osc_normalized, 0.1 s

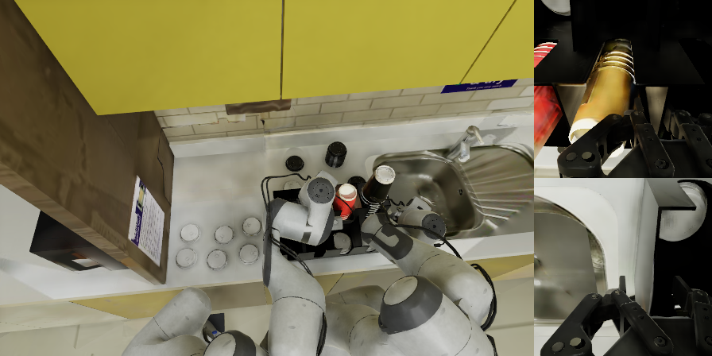R 319 -486 122, 41 1 -91, -1 100 0, 56. L 381 -196 205, 33 -2 -94, 0 100 -2, 26. Camera -90 -37 1250, 49 -3 -87, -9 -100 -2

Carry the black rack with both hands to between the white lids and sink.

[-0.021, 0.000, 0.097, -0.002, 0.008, 0.000, -0.99, -0.016, 0.001, 0.082, 0.003, 0.001, 0.000, 0.43]
